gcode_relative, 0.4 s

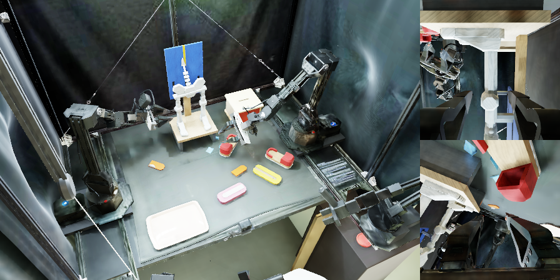R 77 -81 105, 32 71 -63, -90 2 -43, 37. L 240 113 172, -3 -98 -21, 100 -3 0, 44. Camera -826 349 1153, 63 -26 -73, -38 -92 0

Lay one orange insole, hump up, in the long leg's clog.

T1 G91 G1 X-46.3 Y9.7 Z-11.6 A-2.9 B13.1 C6.7 S48.9
